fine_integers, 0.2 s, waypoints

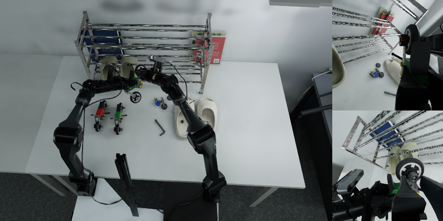R 459 49 324, 61 58 -54, 20 -77 -60, 30. L 435 95 288, 47 -81 -35, -62 -58 52, 23. Camera -349 -123 1351, 51 4 -86, 6 -100 -1
45934,4878,32400,-22821,405,-8904,3048,43493,9514,28779,20064,-4684,9829,2283

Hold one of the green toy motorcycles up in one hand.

46217,4674,32892,-23236,-6486,-12154,3110,43516,9528,28777,20070,-4677,9839,0
